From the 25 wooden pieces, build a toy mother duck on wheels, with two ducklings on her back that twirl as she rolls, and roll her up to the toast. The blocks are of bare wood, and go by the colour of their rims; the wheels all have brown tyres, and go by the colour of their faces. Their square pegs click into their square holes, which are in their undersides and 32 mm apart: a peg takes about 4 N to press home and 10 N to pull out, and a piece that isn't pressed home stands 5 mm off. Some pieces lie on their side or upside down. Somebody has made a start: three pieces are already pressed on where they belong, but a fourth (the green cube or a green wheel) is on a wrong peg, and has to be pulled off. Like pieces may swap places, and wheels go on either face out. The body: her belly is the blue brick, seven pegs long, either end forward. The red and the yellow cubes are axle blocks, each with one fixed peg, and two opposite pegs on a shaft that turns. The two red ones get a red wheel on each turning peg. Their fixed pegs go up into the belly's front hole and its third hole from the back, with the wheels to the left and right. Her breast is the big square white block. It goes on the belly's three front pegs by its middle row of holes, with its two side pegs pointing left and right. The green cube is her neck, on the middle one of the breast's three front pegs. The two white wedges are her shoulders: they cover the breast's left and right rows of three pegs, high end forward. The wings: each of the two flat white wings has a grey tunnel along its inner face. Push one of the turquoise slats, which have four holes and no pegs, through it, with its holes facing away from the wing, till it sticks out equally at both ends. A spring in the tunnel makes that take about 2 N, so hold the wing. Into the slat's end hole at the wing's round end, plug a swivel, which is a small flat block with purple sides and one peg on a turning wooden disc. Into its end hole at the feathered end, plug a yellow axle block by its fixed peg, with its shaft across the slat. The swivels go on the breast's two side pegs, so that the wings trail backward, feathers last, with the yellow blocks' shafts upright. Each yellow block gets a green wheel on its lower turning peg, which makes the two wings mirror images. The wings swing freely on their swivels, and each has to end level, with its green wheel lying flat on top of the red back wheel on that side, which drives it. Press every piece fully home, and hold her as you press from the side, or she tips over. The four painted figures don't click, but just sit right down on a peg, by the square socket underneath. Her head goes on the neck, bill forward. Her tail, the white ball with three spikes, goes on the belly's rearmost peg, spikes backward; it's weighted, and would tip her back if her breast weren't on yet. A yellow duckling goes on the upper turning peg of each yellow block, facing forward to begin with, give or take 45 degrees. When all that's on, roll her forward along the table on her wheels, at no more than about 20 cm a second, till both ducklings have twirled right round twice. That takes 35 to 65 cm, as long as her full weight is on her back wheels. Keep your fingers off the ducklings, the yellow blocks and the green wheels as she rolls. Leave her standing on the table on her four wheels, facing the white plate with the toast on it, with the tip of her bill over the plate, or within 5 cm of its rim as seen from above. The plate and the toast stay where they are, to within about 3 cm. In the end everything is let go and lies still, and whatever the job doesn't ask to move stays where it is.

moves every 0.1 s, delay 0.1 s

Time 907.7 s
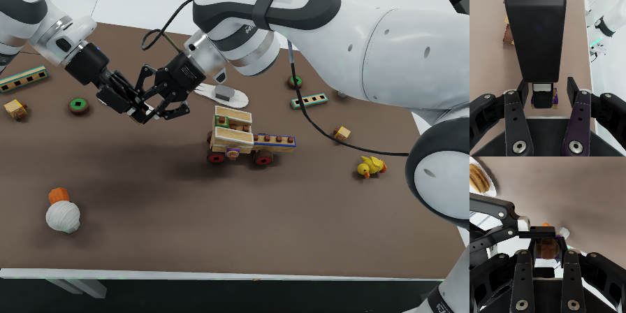C556 R470639359433561457574561472031e582556297 L477639359574561471508449414038e408544273

L499501503499500500462
L500499500499501500469
L500499500499501500469
L500499500499501500469
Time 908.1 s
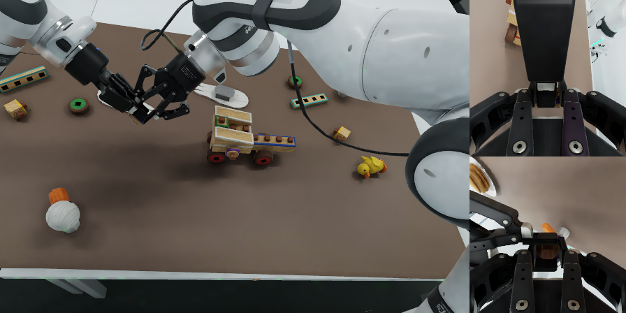C556 R470639359433561457574561472031e582556297 L477639360574561472509449414031e408544273

hold
hold
hold
hold
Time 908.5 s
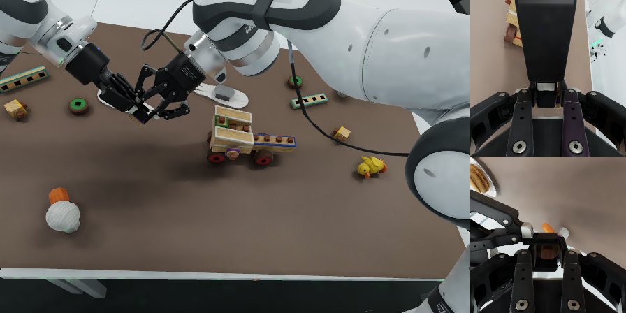C556 R471639359433561457574561472031e582556297 L477639360574561471508449415031e408544274

hold
hold
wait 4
R500500499500500500523
R500500499500500500523
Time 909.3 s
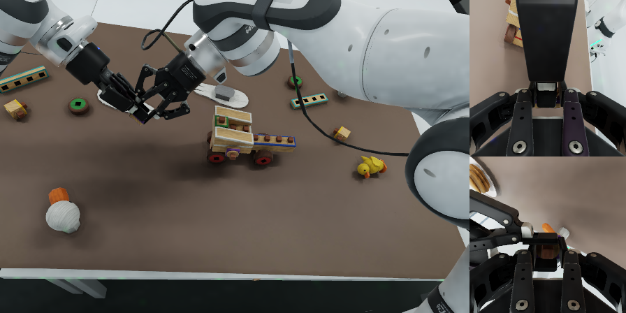C556 R471639359433561457574561472031e582556297 L477639360574561471508449415031e409544274

R500500499500500500523
R500500499500500500516
L498502499
L498502499
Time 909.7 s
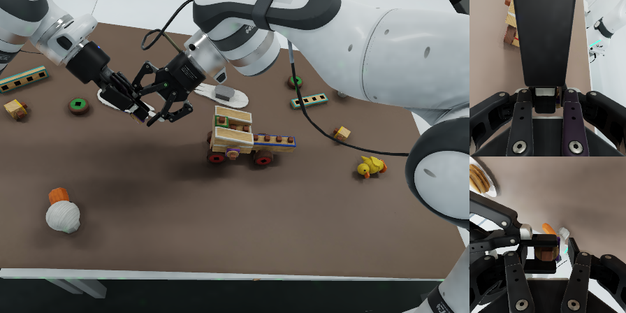C556 R471639359433561457574561472053e582556297 L477638360574561470508448415031e409544274

L498502499
L498502499
L498502499
L498502499
L499502499
hold
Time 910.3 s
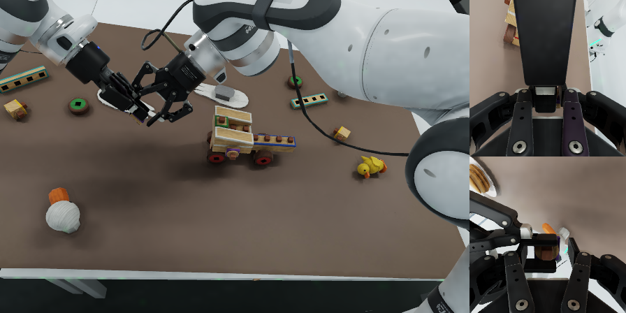C556 R470639359433561457574561472053e582556297 L477639359573561470508448415031e409544274

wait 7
R503497502
R505495503
R512486507500500500493
R519479511500500500493
R532468513501501499460
